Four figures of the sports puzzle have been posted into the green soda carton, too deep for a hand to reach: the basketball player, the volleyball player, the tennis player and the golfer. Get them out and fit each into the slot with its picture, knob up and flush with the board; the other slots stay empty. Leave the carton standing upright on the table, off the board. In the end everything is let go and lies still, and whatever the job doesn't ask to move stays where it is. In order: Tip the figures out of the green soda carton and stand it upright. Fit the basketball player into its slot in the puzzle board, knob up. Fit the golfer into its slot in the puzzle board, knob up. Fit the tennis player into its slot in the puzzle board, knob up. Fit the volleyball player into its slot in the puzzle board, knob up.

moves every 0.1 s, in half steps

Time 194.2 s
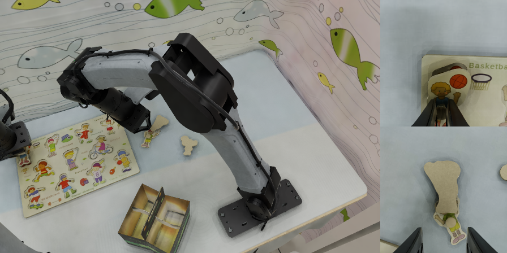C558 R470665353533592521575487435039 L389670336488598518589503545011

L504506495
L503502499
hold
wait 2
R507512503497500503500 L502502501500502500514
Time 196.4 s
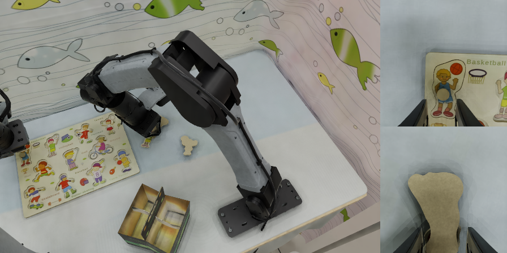C558 R475676355532594515576484437039 L390666335486597521589503545025

R497494501 L496480509506502502500
R497494501 L496484509506500502500
R500494500 L497488507
L499496504
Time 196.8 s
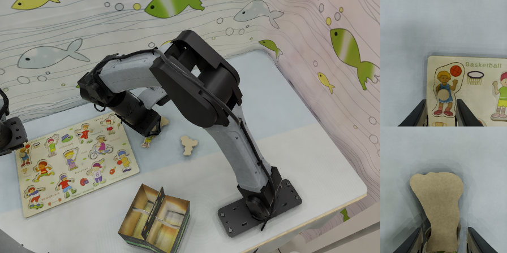C558 R475675355531594515576485437039 L389664336485596523589504545025

hold
hold
hold
R500500500500500500495 L509496506507494494500
R500502500500500500495 L516494508514488486500
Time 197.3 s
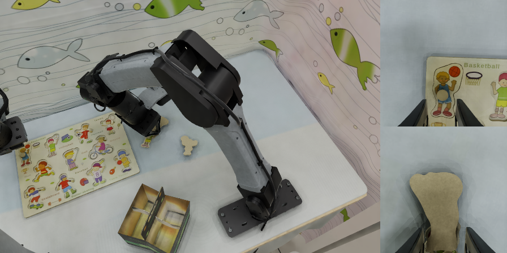C558 R475675355531594516576485437036 L389663336485596524589503545025

R500500500500500500492 L537484521528472468511
R500500500500500500492 L555478524539458451511
R497490501501500503492 L572478524542450431505
R495482502504500506492 L581478523543446418500
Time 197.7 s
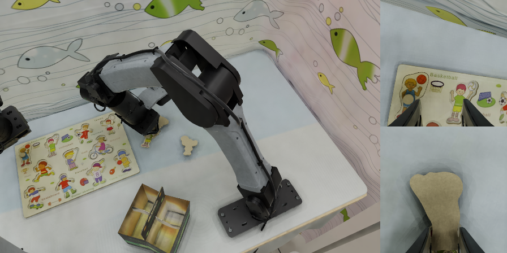C558 R475674355530594516576486437024 L395656343497589545578474557035

R489460506505500515492 L586472527540450408500
R484442509505502521492 L593466526537454401500
R469434507489506539495 L596456524531462394500
R457434507473510554495 L598450519526468390500
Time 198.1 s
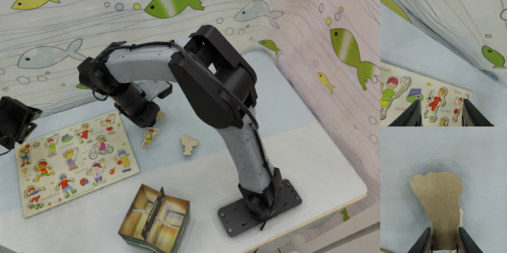C558 R473666357518597515575496435023 L405648349520571567545432558035

R438432506457508571506 L603442512519480385500
R417424504449504585500 L606438505514490381500
R405412497448494596500 L612434494506504380500
R399400490447488602500 L619436482499516377500
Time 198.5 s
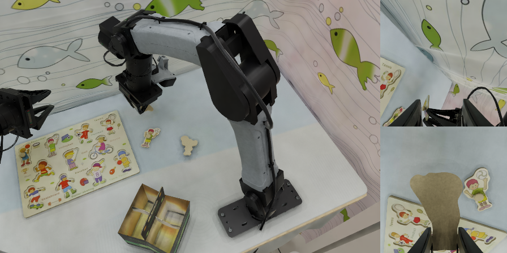C558 R466658360484599496570508429023 L415638353541545579506412547035

R402390487450480605500 L616448479489526391500
R405378484451476608500 L615462476480532404500
R417372487455472609500 L598490487478528431500
R427366489459468611500 L580516499473518453500
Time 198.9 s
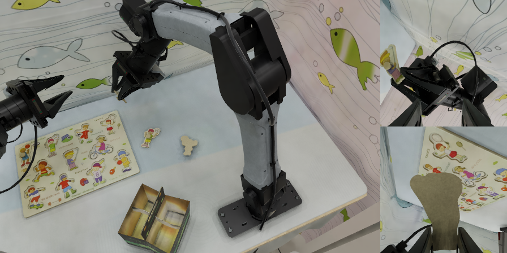C558 R454645361440576474564526428023 L429626354564518575475413542035

R447386488468472593500 L556536505474510468500
R459410488473474573500 L538546508476506478500
R473448487480480546500 L520550504476502484500
R479474494485486528500 L513548499479500488500
